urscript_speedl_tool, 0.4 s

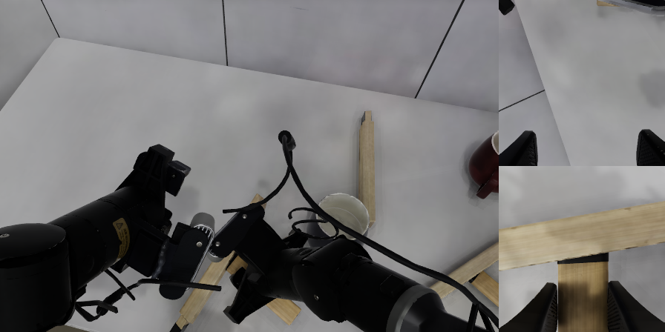R -6 573 197, -40 86 31, 64 2 77, 28. L -94 422 242, 27 66 70, -41 74 -54, 56. Camera 625, 0 83 55, 100 0 0

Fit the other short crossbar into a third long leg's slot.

speedl(in_tool([-0.017, -0.002, 0.025, 0.00, 0.00, 0.00]), a=5) # right
rq_move(255) # right
speedl(in_tool([-0.001, 0.001, 0.000, 0.00, -0.01, -0.01]), a=5) # left
rq_move(110) # left
